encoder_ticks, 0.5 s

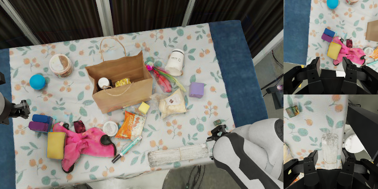R joints 15 -25 -43 -172 2 143 14, 272 -300 116, -3 35 -94, -100 -9 0, 51. L joints 7 -30 3 -145 2 115 -51, 377 318 323, 0 0 -100, 26 -97 0, 48. Camera 203 -45 1143, 26 -1 -96, -6 -100 0
2213,1765,1562,97,2066,3669,2211,51,2125,1707,2084,400,2065,3352,1465,48

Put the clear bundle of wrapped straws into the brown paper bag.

2357,1877,1460,97,2192,3773,2105,78,2125,1707,2084,400,2065,3352,1465,48
